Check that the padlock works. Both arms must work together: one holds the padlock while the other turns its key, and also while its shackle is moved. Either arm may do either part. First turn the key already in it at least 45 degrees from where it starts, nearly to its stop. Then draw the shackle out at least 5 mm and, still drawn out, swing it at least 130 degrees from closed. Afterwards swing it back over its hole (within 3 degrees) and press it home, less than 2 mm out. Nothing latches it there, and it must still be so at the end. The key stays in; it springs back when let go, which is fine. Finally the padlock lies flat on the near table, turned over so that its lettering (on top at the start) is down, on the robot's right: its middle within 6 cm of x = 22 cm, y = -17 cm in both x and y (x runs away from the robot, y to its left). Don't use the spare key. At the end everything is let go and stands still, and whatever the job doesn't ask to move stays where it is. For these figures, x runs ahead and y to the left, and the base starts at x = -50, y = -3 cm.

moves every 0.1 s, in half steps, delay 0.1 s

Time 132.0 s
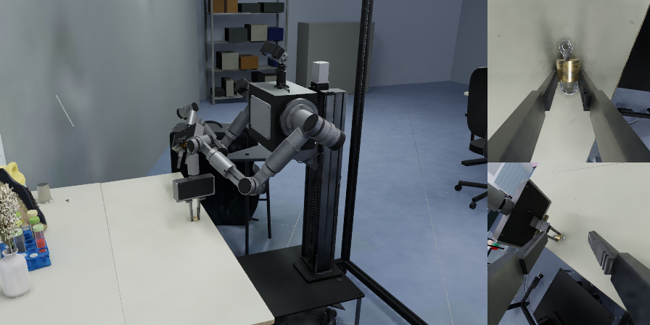C520 R431672704490561422429551549047e468684785 L447716662500600500588500548023e501663626 E500552

L500500500500500500479
R499500502500500500490 L500494500
R500500500500500500491 L500488500502500501490
R501498496500500500486 L496480505507504509490
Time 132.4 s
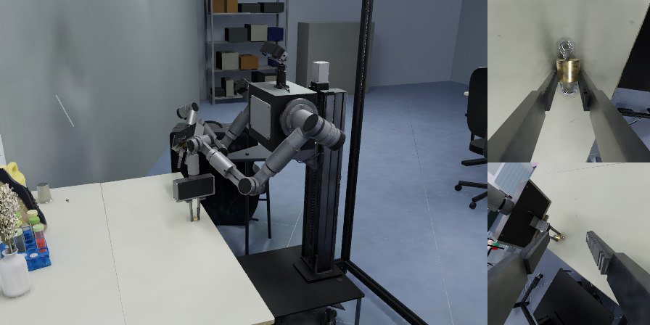C520 R431672704490561422429551549041e468684785 L447716662500600500588500548023e501663625 E500552

R502498494500500500489 L492472510512508515490
R507498487500500500485 L488472515518512521490
R511498481500500500489 L485472518524516528490
R514498473500500500494 L484472520527516533490e549548470
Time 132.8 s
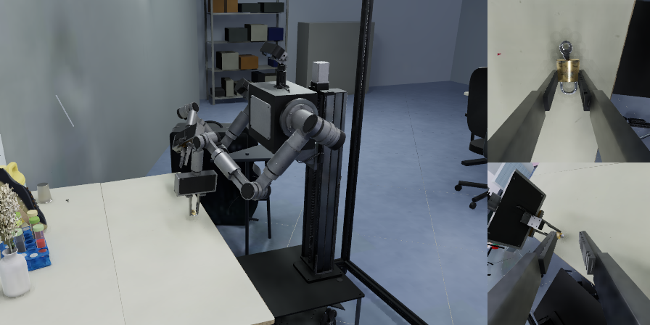C520 R432672703490561422429551548024e469684784 L445710665487599511591507541023e504667621 E500552

R515496469 L484470522528516535490e557550471
R516496467 L484458522527516537490
R515496469 L484448520525516538490
R516498467 L482436521524516540490
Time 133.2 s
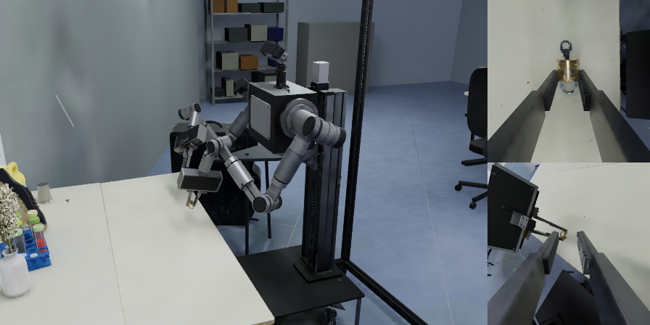C520 R435672696490561422429551548021e470684780 L441701670465587534592524532023e515676614 E500552

R515500463 L482428521524516540490
R512506460 L486436516520512534490
R510510461 L488446515515508529490
R508512467 L494464511510506520490
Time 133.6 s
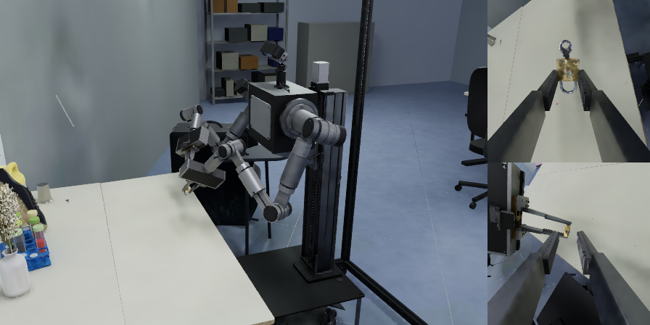C520 R438672688490561422428550548021e472684776 L438687674447568551585544529023e523681609 E500552

R504512472 L495478507506504513490
R502508484 L497492503504502506490
R501504492
hold
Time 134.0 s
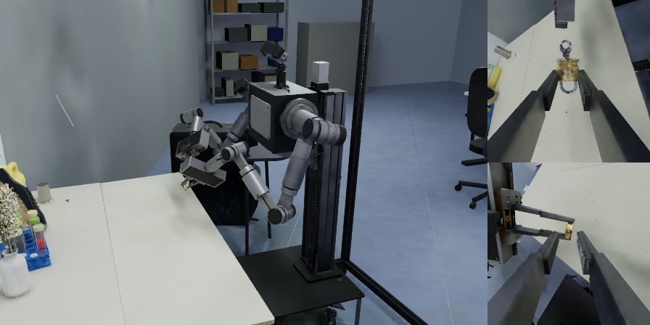C520 R438674683490561421429551548021e473684774 L436683675443561555582550529023e526683608 E500552

hold
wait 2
R499506496
R499510491
R499514485500500500495
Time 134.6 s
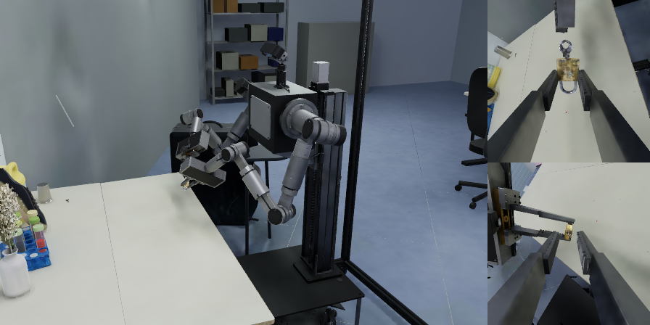C520 R438675683490561421429551548021e474684774 L436683675443561555582550529023e527683607 E500552

R500518481500500500495
R500516483500500500494
R500512487
R500506494500500500485
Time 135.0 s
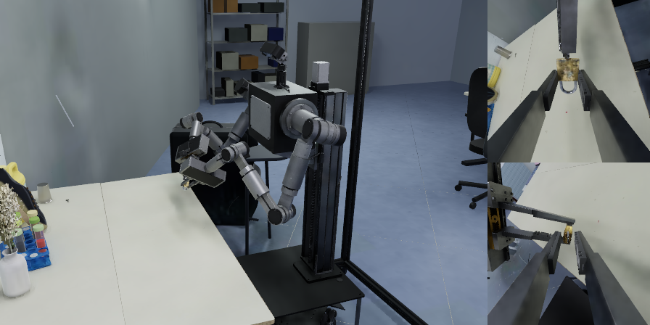C520 R438678679490561421428550548015e476685773 L436683675443561555582550529023e527683607 E500552

R501502498500500500486
R500500500500500500495
hold
hold
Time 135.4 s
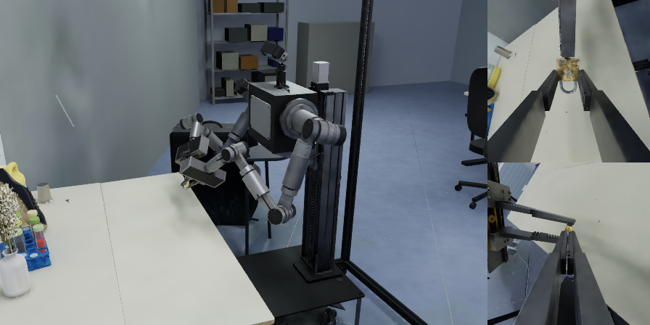C520 R438679679490561421428550548001e476685773 L436683675443561555582550529023e527683607 E500552

hold
R500500500498510487500
R500500500497522473500
R500498500492540451500
R500498500490552431500
R503500499492556427500
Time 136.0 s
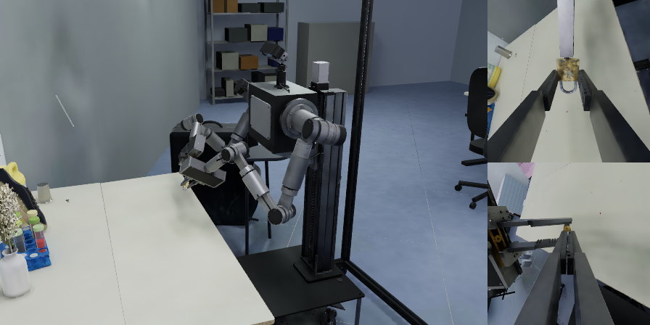C520 R438679678490561421458569558001e481684768 L436683675443561555582550529023e527683607 E500552

R503500499492558427500
R503500499492542444500
R500500500494528464500
R500500500498514482500
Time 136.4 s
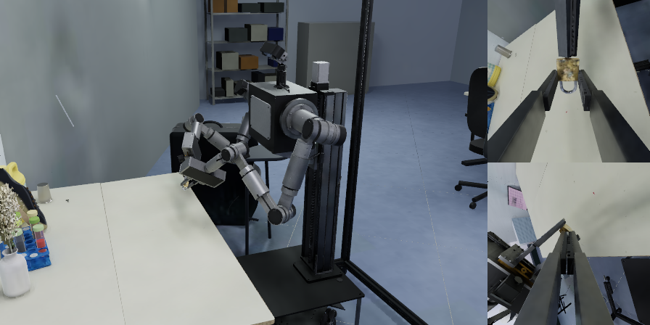C520 R437679678490560421514580559001e490682759 L436683675443561555582550529023e527683607 E500552

hold
hold
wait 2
R501498503500500500538
R501496503500500500538
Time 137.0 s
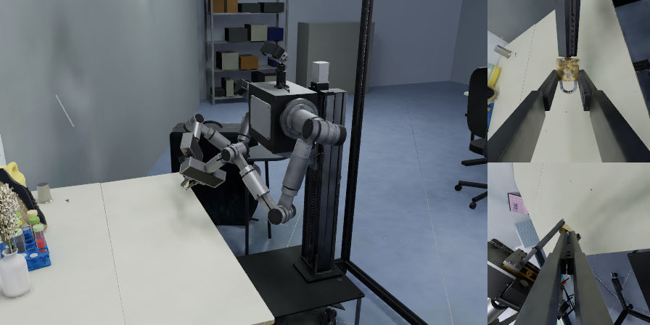C520 R438679678490561421520579558005e491682758 L436683675443561555582550529023e527683607 E500552

R500494506500500500528 L500498500503500499490
R500492511499500497515 L500500500506502500490
R500492511491500488500 L499500502511506504490
R499492510485502482500 L499500502517510506490
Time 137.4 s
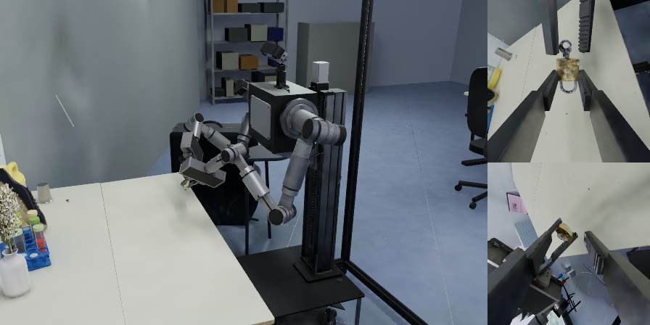C520 R438678680491560420522579557038e491682758 L436683675444559558582550529023e528683606 E500552

R499494508478502473500 L499500502525514509490
R497496508472500465500 L499502502529516508490
R496500505470498458500 L499502502531518509490
R497500503469496455500 L499500504533518509490
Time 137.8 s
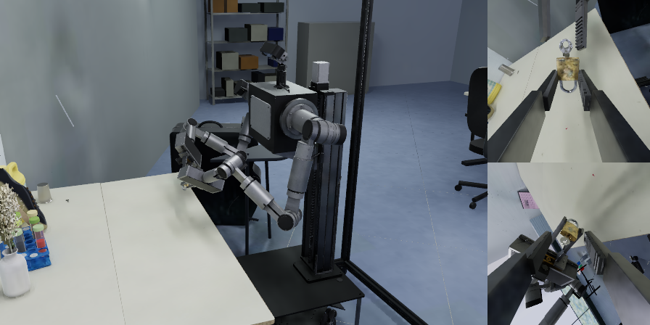C520 R437677682502546411541581543038e491682758 L436683676448544573582551528023e535685601 E500552

R497500503472494454500 L499500502533518509490
R495500502474492453500 L499498502531518509490
R495498502474490453500 L497496501532516507490
R495498502475488451500 L497496501533516508490
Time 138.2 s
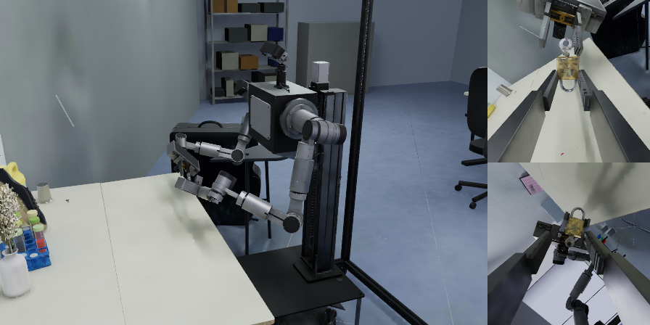C520 R437678683520523405565569530038e488681758 L437685677457522588582550528023e537685597 E500552

R498498495480488459500 L497494501527514507490
R501498490484490467500 L497492501523512506490
R502498488489492477500 L497492501515508505490
R501498490495494485500 L499494502510506501490
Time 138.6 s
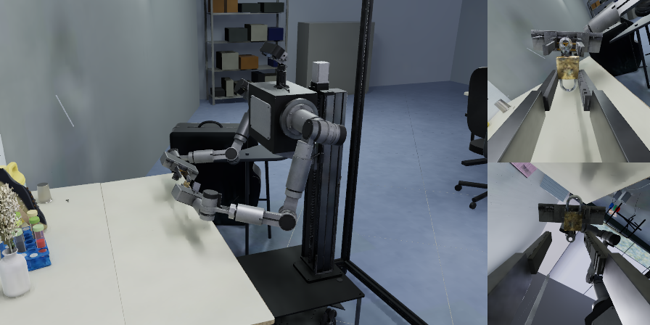C520 R437679681531503405580552528038e482679759 L436685677465504594582550529023e534684600 E500552

R499498496498498495500 L500496500
hold
hold
hold
